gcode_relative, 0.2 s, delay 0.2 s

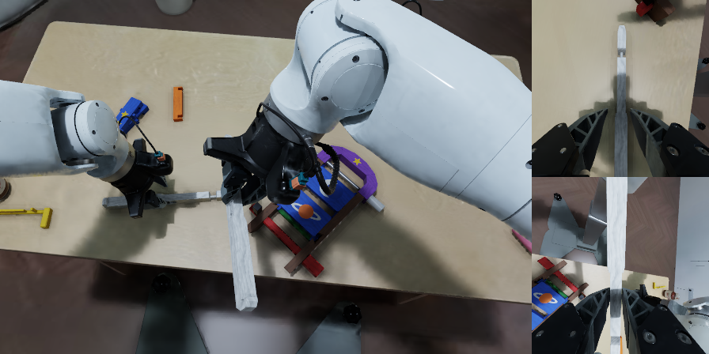R 366 13 253, -34 42 -84, -18 85 49, 14. L 427 188 35, 7 -25 -97, -97 -25 0, 33. Camera 181 -62 745, 41 7 -91, 17 -99 0

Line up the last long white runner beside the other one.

T1 G91 G1 X0.0 Y0.0 Z0.0 A0.0 B0.0 C0.0 S0.0
T2 G91 G1 X0.0 Y-0.9 Z-3.7 A0.0 B0.0 C0.0 S32.2
